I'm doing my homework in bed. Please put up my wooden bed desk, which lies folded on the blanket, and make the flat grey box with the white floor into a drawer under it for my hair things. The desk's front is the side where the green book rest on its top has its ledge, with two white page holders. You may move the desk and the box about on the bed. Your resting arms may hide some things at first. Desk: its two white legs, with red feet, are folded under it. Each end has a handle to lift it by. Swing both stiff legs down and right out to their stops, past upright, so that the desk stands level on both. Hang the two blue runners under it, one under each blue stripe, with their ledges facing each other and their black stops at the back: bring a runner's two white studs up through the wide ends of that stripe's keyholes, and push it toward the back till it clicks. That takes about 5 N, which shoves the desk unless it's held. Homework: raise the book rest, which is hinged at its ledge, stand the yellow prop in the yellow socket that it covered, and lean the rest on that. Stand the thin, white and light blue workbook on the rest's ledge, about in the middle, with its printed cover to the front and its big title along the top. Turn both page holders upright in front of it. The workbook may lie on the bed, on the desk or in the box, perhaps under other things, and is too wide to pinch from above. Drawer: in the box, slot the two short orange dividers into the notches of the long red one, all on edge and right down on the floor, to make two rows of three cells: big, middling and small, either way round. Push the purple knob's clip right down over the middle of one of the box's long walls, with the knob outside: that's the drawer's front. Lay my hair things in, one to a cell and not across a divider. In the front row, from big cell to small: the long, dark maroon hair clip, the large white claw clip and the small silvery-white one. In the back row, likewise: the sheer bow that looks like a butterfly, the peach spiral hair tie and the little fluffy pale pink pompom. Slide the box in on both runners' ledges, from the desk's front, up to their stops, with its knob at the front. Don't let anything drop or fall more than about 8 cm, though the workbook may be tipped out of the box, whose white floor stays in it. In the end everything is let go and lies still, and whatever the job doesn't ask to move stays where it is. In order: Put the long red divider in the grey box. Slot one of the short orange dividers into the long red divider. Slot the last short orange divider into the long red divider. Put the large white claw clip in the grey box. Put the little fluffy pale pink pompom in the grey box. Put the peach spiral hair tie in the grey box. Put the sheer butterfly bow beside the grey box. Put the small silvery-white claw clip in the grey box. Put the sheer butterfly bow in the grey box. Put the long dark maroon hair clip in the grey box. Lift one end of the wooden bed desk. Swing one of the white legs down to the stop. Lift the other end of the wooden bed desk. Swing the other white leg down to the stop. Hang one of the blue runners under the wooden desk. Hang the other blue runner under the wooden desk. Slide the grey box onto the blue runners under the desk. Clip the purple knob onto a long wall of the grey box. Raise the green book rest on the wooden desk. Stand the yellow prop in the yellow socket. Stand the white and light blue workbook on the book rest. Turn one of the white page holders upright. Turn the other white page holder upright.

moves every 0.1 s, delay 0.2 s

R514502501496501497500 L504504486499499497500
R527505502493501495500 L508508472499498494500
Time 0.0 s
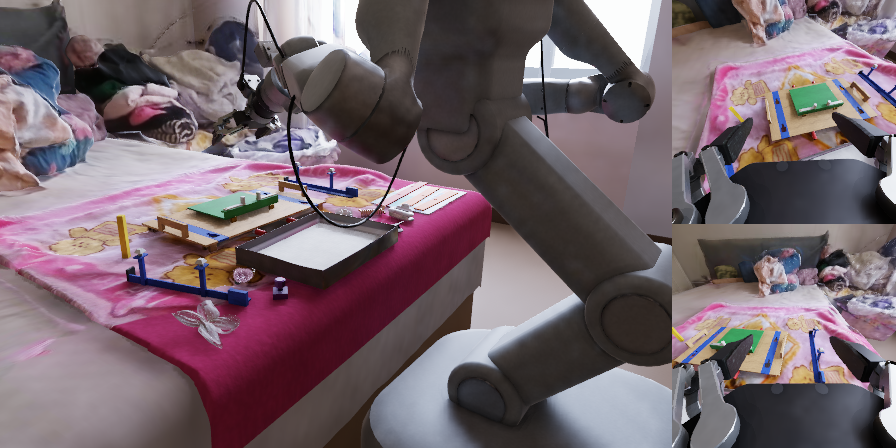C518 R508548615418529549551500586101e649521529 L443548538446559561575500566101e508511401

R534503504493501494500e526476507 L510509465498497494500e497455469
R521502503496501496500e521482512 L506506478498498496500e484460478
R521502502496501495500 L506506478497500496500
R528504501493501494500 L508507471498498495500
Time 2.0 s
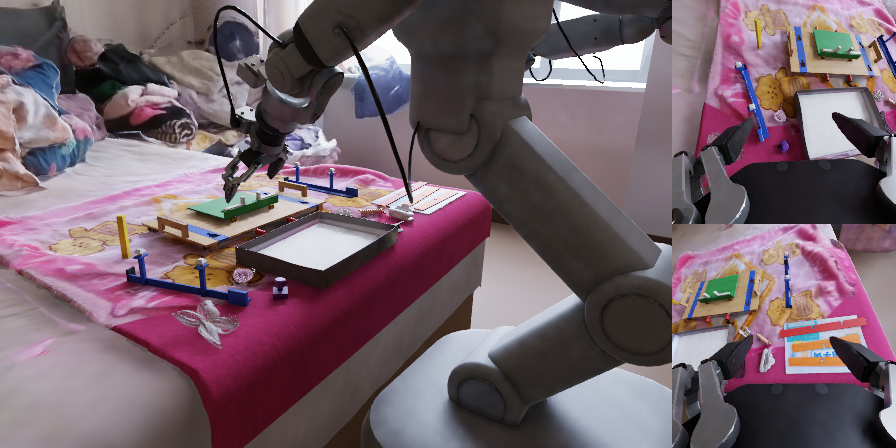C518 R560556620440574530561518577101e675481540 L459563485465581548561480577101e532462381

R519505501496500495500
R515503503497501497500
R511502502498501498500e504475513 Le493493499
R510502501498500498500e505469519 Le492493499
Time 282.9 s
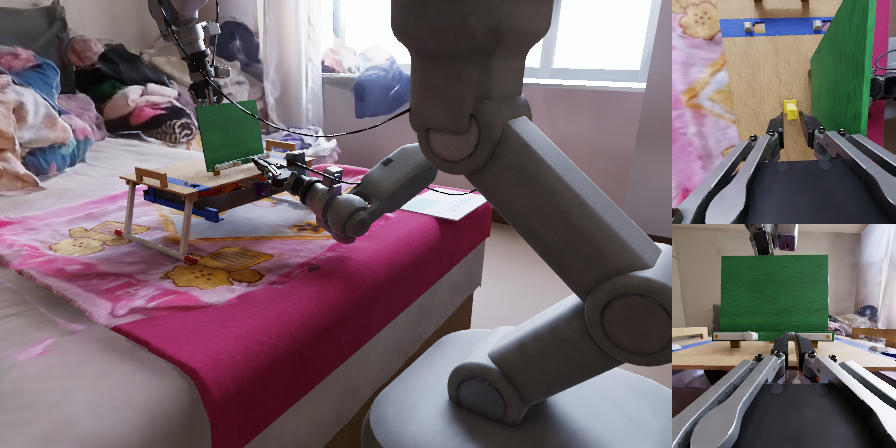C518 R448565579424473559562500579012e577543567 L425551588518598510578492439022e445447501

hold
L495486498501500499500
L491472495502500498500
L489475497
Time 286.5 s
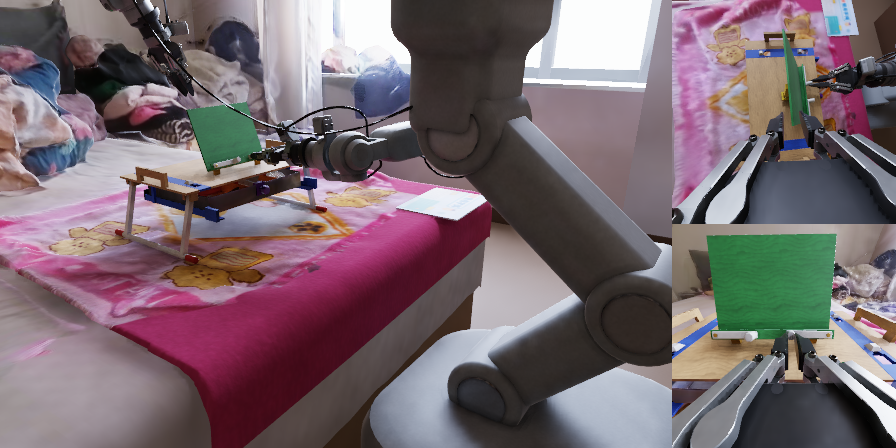C518 R447564581423517561562499578012e587542575 L414527574535589529577491437022e441439483

R499498499
hold
R499499499500500500519
R500499499500500500519
R500502499500499499515
R501506498500499499505
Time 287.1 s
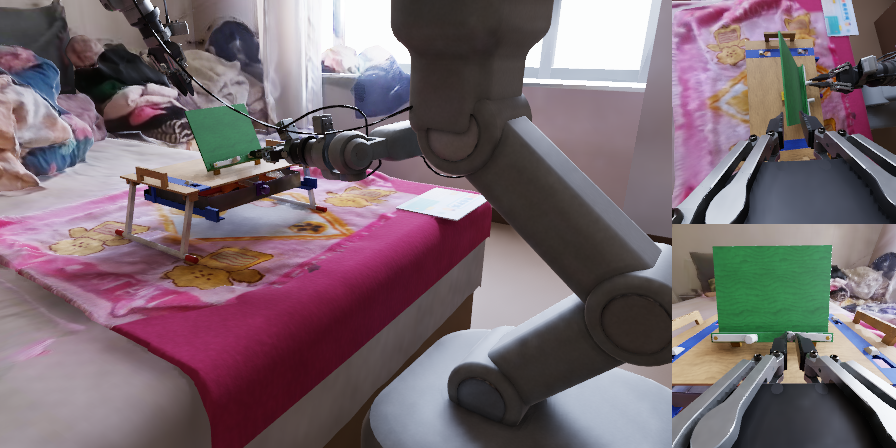C518 R446562581423516562562500578025e587542575 L414527574535589529577491437022e441439483

R501505499
R501504499
R501502499
R512497491
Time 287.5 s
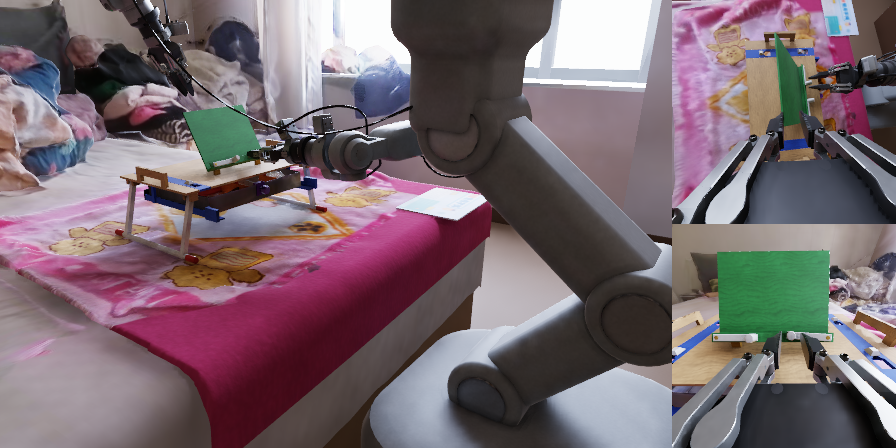C518 R447562581423516561562499579029e588542575 L414527574535589529577491437022e441439483

R523493483
R523492480501500500500
R524487490509501499500
R528483499516502499500
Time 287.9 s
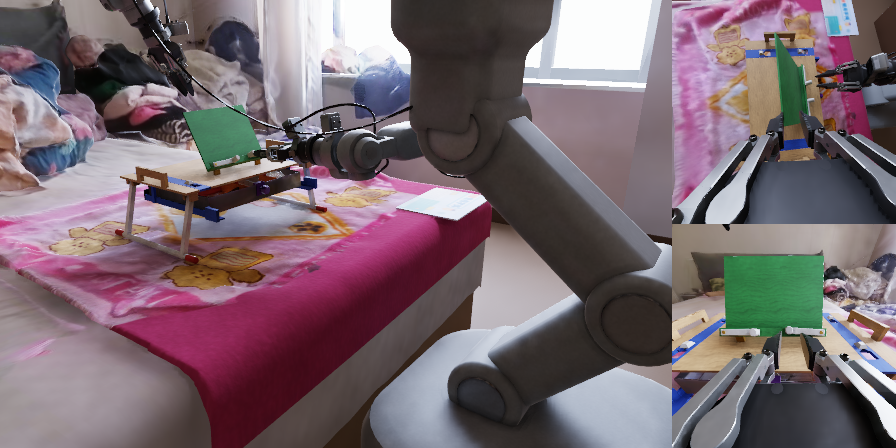C518 R453561576423516562562498578029e592542576 L414527574535589529577491437022e441439483

R532487504517502498500
R534492505515503497500e528499496
R526495504511502498500e527501489
R528500505508503498500
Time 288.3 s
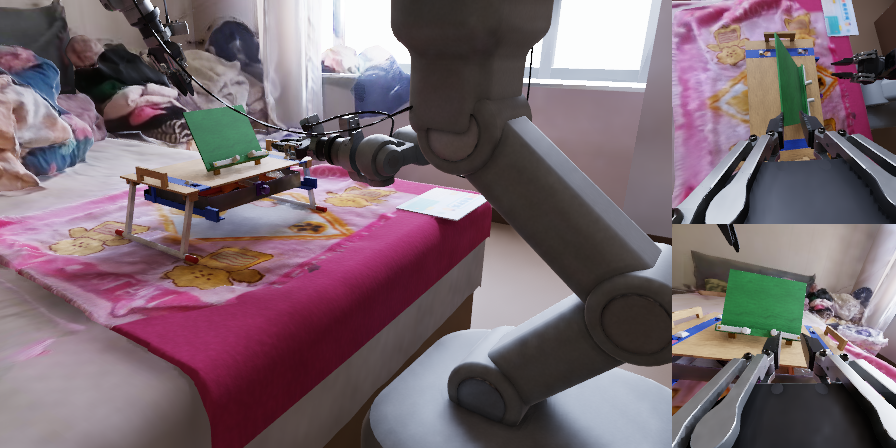C518 R466554577425502567565478573029e599541576 L414527574535589529577491437022e441439483

R533498509510504498500
R536499507511503497500
R522500503507501498500e526498486
R521502503506502498500e529499479
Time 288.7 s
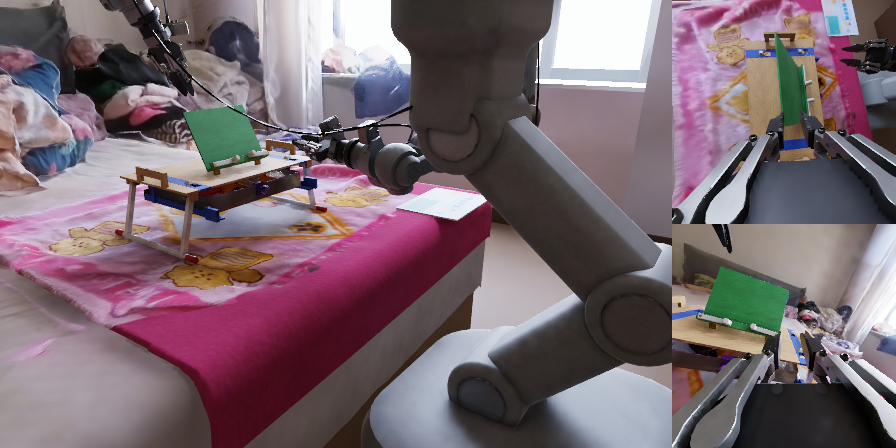C518 R479553580429494570567466566029e609540574 L414527574535589529577491437022e441439483

R532503509506505497500
R537505509508504496500
R524502505506502498500e525494489
R523503504505502497500e527494483
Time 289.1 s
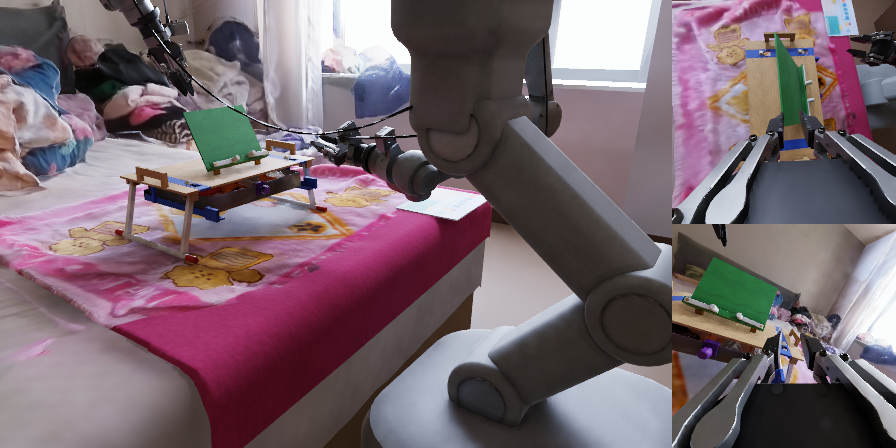C518 R490554582431489572568457559029e620538571 L414527574535589529577491437022e441439483

R533506508505504496500
R537507509507504496500
R524504505505502498500e522492486
R523505505504502497500e524491481
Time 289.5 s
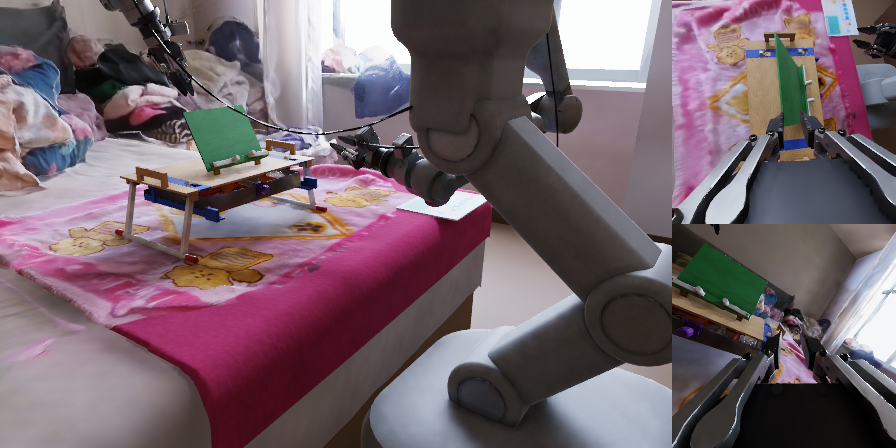C518 R502555585433486573568449553029e630535567 L414527574535589529577491437022e441439483

R533508509505504496500
R536508509506504496500
R524506505504502497500e519490485
R523506504504502497500e521490479
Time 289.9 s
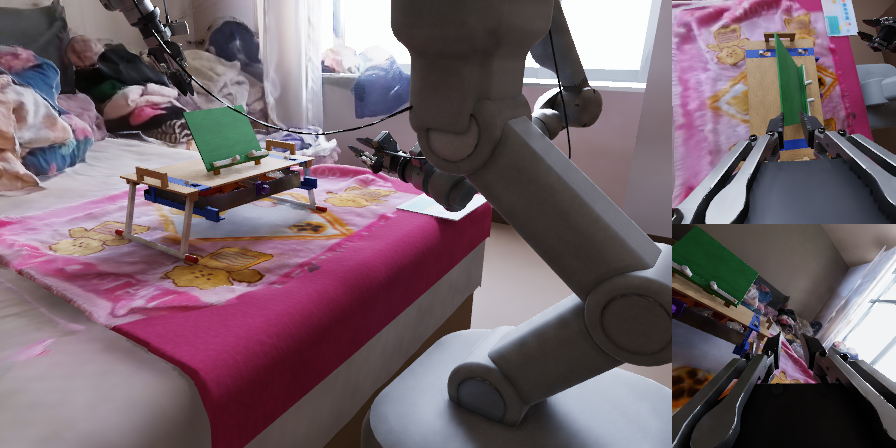C518 R513558587436484575568442546029e638531563 L414527574535589529577491437022e441439483

R532509508504504496500
R536511509505504495500
R524506505504502497500e516489483
R523507505504502496500e517489477
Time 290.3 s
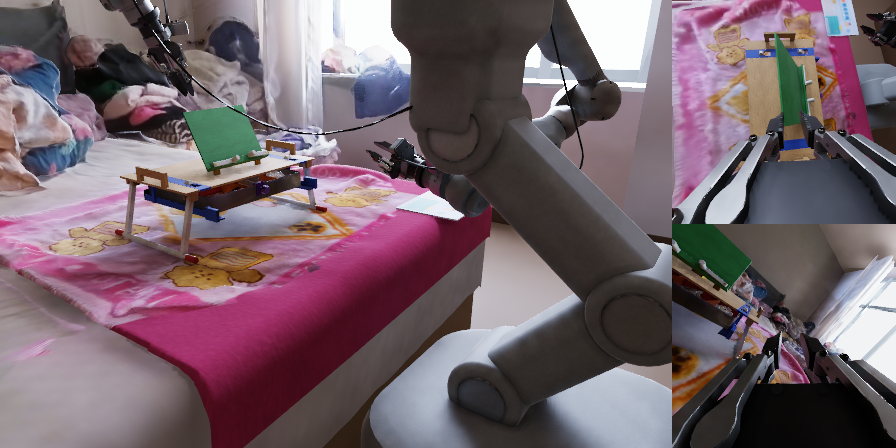C518 R525561590438482576566436539029e646526558 L414527574535589529577491437022e441439483

R532511508504504495500
R536513508504503494500
R523508505503502496500e512490483
R523508505503502496500e511490476
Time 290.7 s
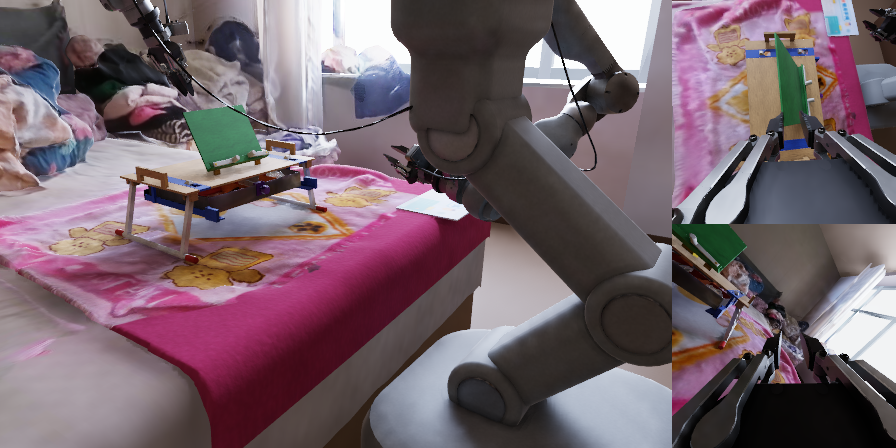C518 R536564592439482577563430534029e651522553 L414527574535589529577491437022e441439483

R532511508504504495500
R536514508505503494500
R523509505503502496500e507492482
R522510505503502495500e506492475
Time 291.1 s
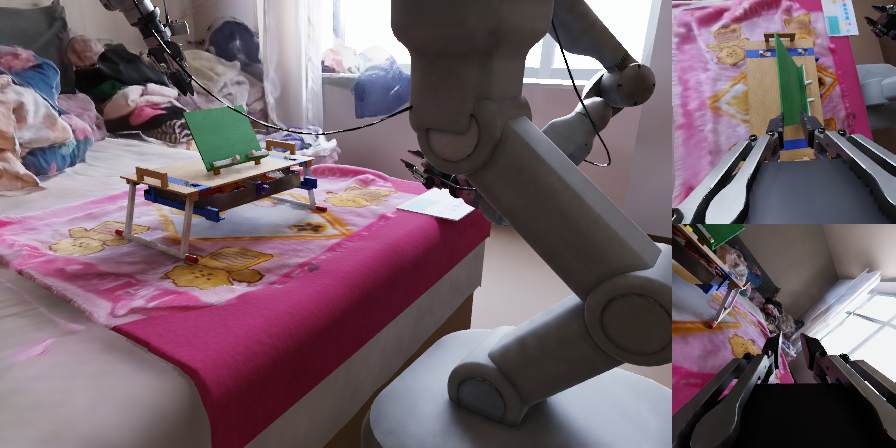C518 R547568595441481579560425527029e656518547 L414527574535589529577491437022e441439483

R531513507503504494500
R535517508504503493500
R523511505503502496500e503494482
R522511505503502495500e501494477
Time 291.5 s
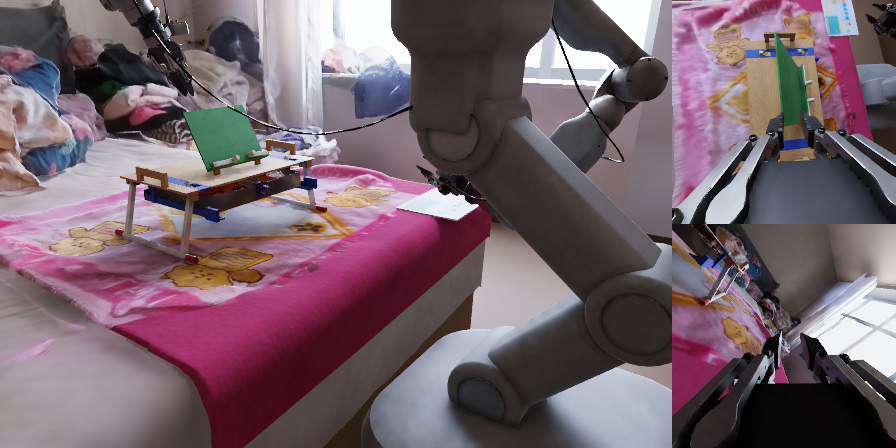C518 R558573597443482580555419522029e658515541 L414527574535589529577491437022e441439483

R530515507503504493500
R534518508503503492500
R522512505502502495500e500496484
R522513505502502494500e498497480
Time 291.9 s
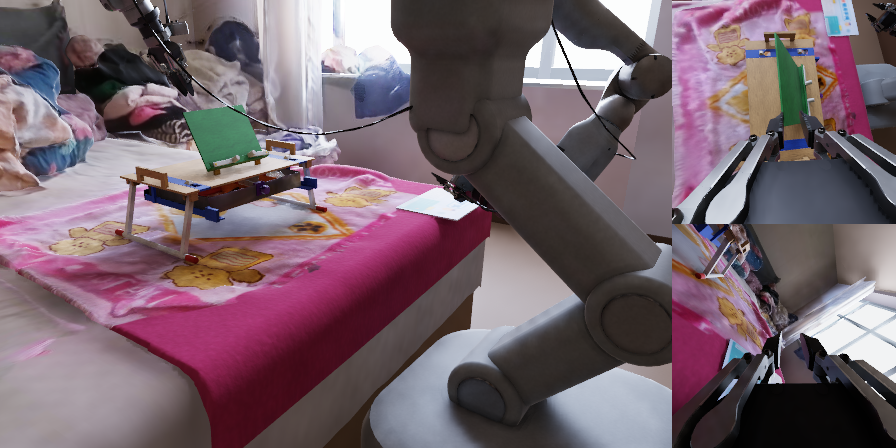C518 R568578599444483581549414516029e659513536 L414527574535589529577491437022e441439483

R529516506503503492500
R534520507504503491500
R522514504503502494500e497501490
R519515505502502493500e495501488
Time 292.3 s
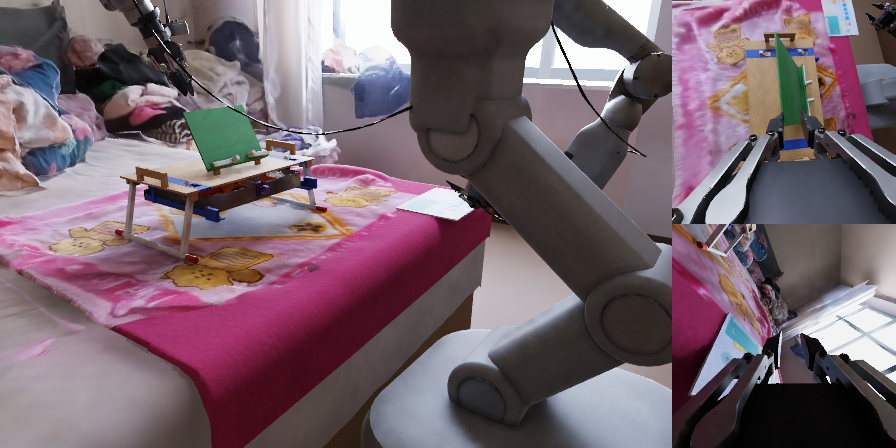C518 R579584601445485582541409511029e658512532 L414527574535589529577491437022e441439483

R525519507502503490500
R530524507503503488500
R520517503502501492500
R517518504502501492500
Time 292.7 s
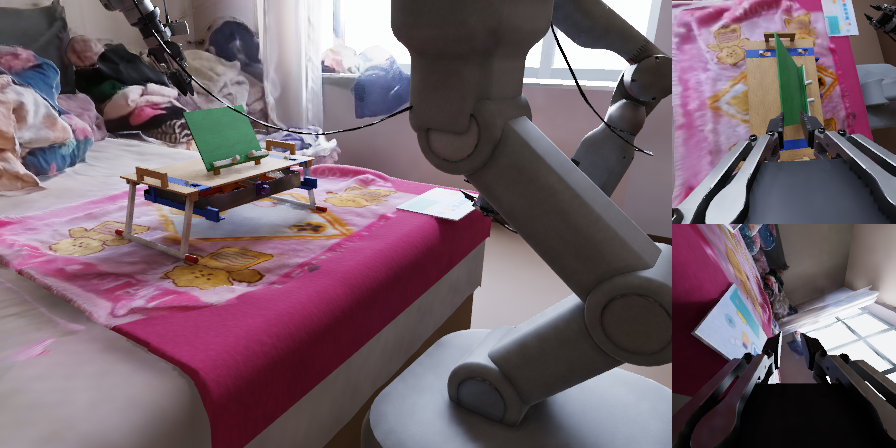C518 R588591603447489584529405507029e657513529 L414527574535589529577491437022e441439483

R519521505503502490500e492507494
R521522505503502489500e491508493
R516517504501502492500
R512514504501501493500
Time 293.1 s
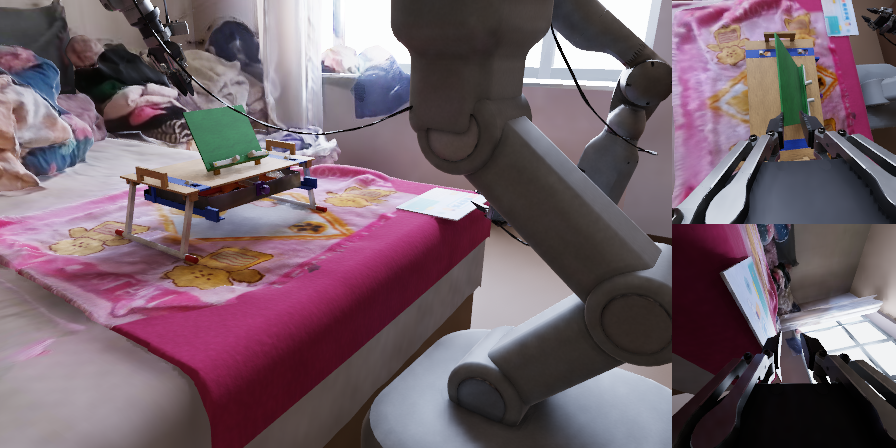C518 R595599605447493585517402503029e655515529 L414527574535589529577491437022e441439483

R508513503501501494500
R507513502501501494500
R505510501501501495500
R504508501501500496500
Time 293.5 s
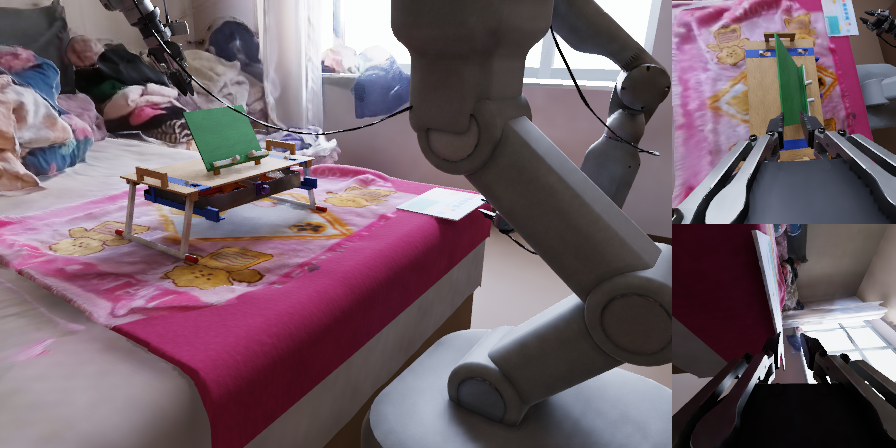C518 R600605606448497585508400502029e654517529 L414527574535589529577491437022e441439483

R504507501501500497500
R504507502501500497500
R503506502500500497500
R503506501500500497500e496502496
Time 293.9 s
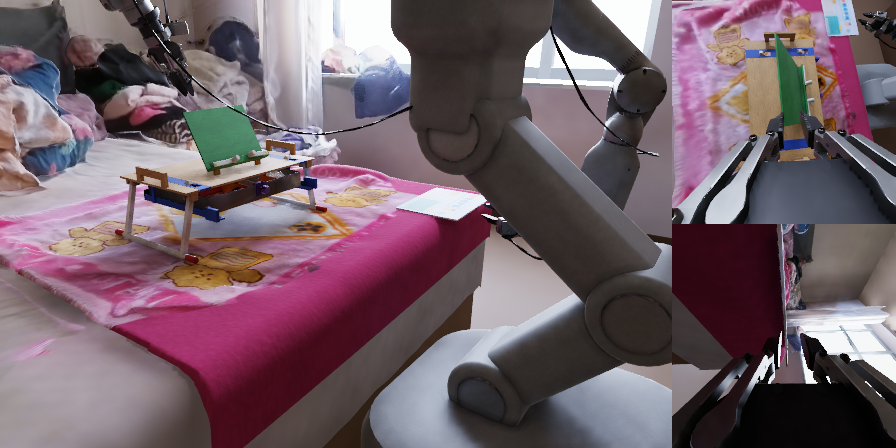C518 R602608606448499586503400500029e652518529 L414527574535589529577491437022e441439483

R502504501e496503496
R502502501
hold
hold
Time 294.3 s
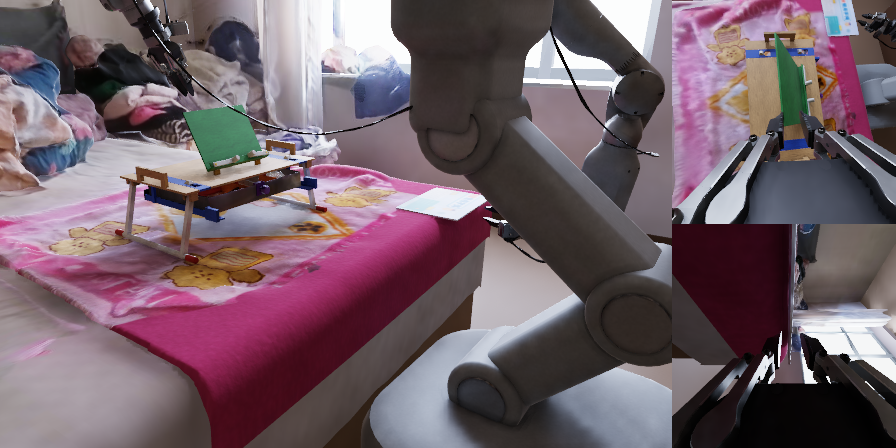C518 R603610606449500586500400500029e651519529 L414527574535589529577491437022e441439483

hold
R494500509
R490500518
R492497515
R493497513
R493499513
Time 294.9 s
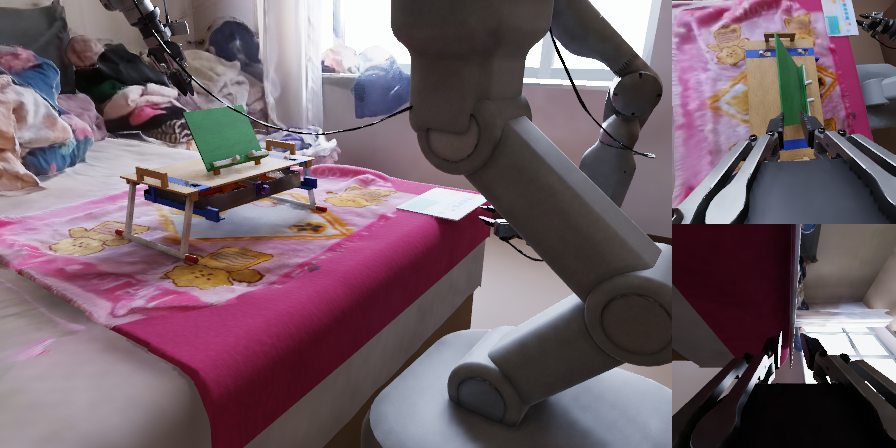C518 R600609611448500586500400500029e651520530 L414527574535589529577491437022e441439483

R493498515501501500500
R496498509
R496499506
R497499507
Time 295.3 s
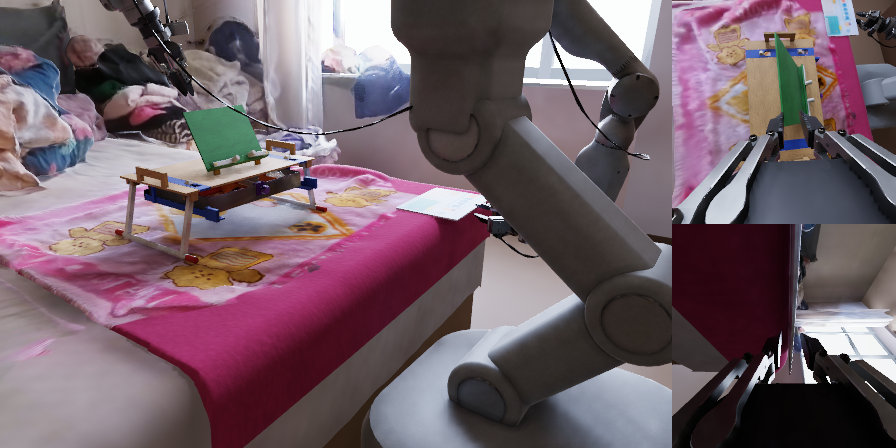C518 R598610615449500586500400500029e651520531 L414527574535589529577491437022e441439483

R496498509
R497499509
R496499508
R496499508
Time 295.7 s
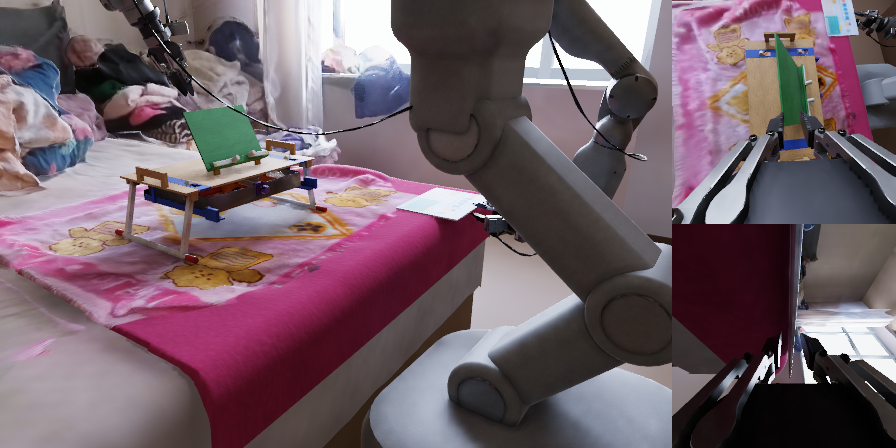C518 R596610617449500586500400500029e651521532 L414527574535589529577491437022e441439483

R498499506
R500498504501500500471
R500499502501500500471
R501500501500500500481
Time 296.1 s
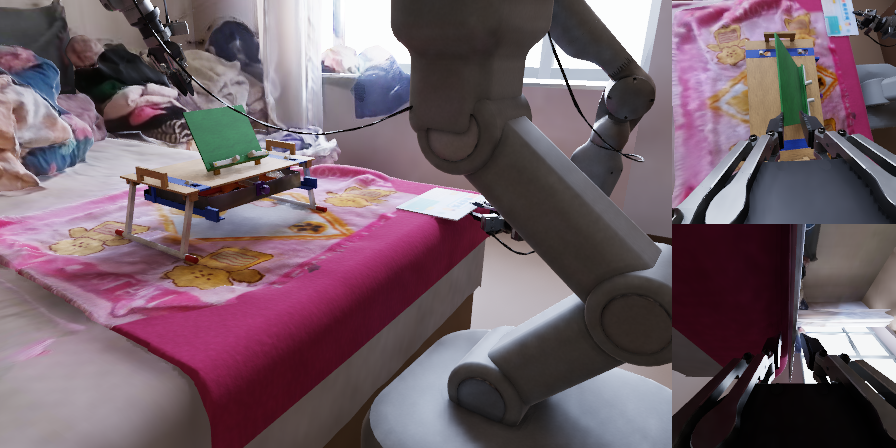C518 R595609619449500586500400500019e650521533 L414527574535589529577491437022e441439483

hold
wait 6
R495487505500497500496 L505504499503498504506
R490474511500495500496 L509509497504496507506
R487465514501493500496 L516510492503496507505
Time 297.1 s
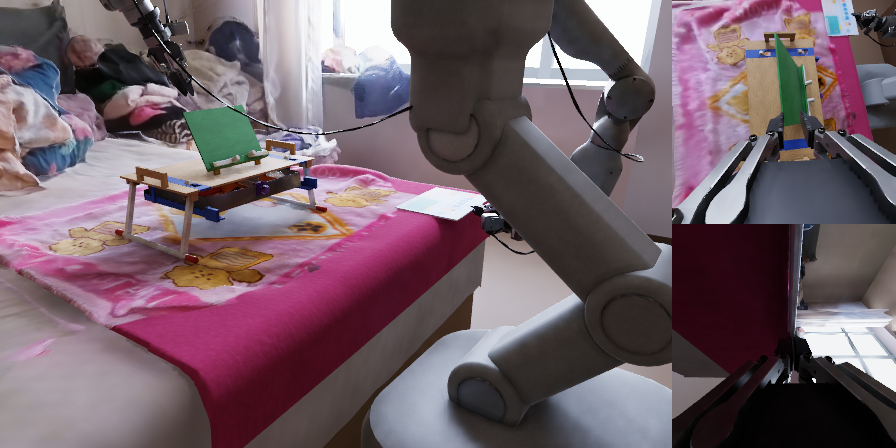C518 R595609620448501585500400501005e652519534 L413527576531589532578495438023e441438480

R481468517502491501496 L518510494503497507500
R477473521502489501496 L518509494503497507500
R475476522501488500496 L516510494503497507500
R483482515501492500496 L513507495502498505500
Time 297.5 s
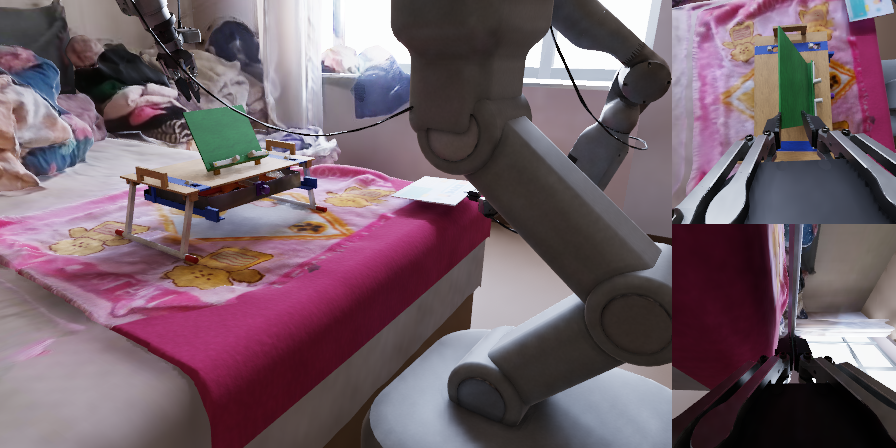C518 R588598627438502578499400501005e660512540 L417531574518591538583507444028e441435468

R483482513501491500496 L513507495503498505500
R478480515500488500496 L511508495504496507500
R475475521501487500496 L515511493503496507500
R483482514502492500496 L514507496502498504500
